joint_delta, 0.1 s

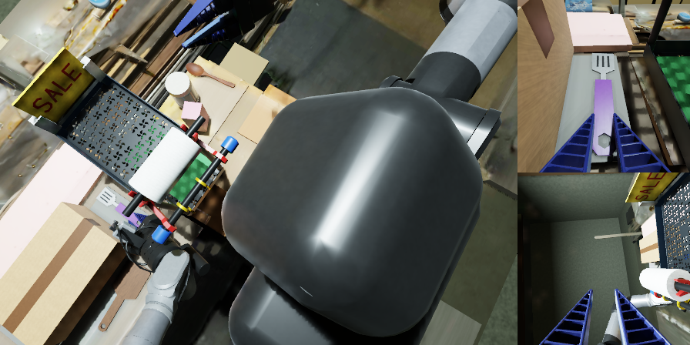R joints 13 -84 -33 -124 -158 40 -61, 360 -165 534, 51 85 -13, -10 -9 -99, 31. L joints -47 48 -95 -90 -30 55 -36, 454 192 26, 85 -9 -51, -8 -100 4, 26. Camera 113 25 950, 10 -16 -98, -86 -51 0

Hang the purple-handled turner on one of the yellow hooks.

R475497539502483490489501 L495516503469512509514474
